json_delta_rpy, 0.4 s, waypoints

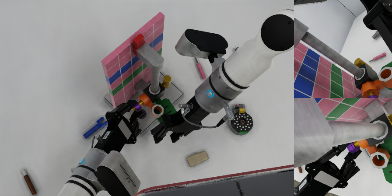R 276 -16 126, -19 52 -83, 3 -84 -53, 36. L 352 46 102, 76 -55 -34, -59 -36 -73, 22. Camera 100 55 831, 35 -6 -93, -16 -99 0

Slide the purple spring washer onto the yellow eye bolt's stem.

{"right": {"position": {"x": 0.0, "y": 0.0, "z": 0.1}, "rotation": {"roll": -0.3, "pitch": -0.6, "yaw": 0.4}, "grip": 0.60}, "left": {"position": {"x": 1.8, "y": -3.3, "z": -0.3}, "rotation": {"roll": 0.1, "pitch": 0.0, "yaw": -0.3}, "grip": 0.00}}
